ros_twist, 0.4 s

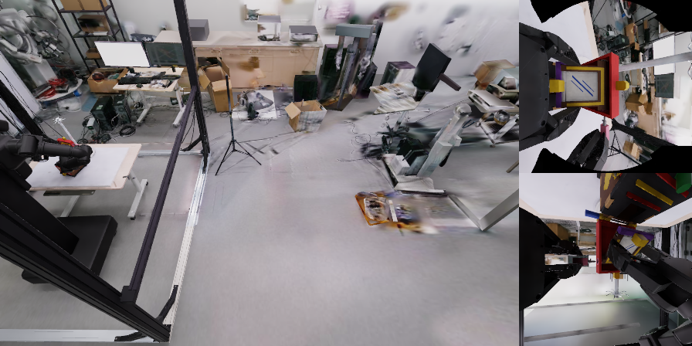R 410 -157 249, 97 24 2, -2 1 100, 20. L 415 -25 200, 80 -23 -55, -28 -96 0, 98. Camera -1253 -1711 1713, 67 -1 -74, -2 -100 0

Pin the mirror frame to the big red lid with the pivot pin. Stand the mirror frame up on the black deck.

right_twist: {linear: {x: 0.000, y: 0.006, z: 0.001}, angular: {x: 0.00, y: 0.00, z: 0.00}}
right_gripper: {position: 0.000}
left_twist: {linear: {x: -0.001, y: -0.001, z: 0.001}, angular: {x: 0.00, y: 0.00, z: 0.00}}
left_gripper: {position: 0.056}
